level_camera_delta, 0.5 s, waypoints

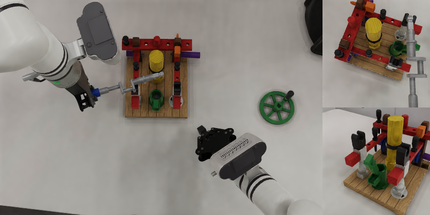R 90 959 222, -44 62 65, 83 0 55, 0. L -137 830 266, 15 99 4, 31 -1 -95, 15. Camera 1018, 0 96 28, 100 0 0

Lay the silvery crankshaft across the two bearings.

R500500500500500500500 L535543539500537497485
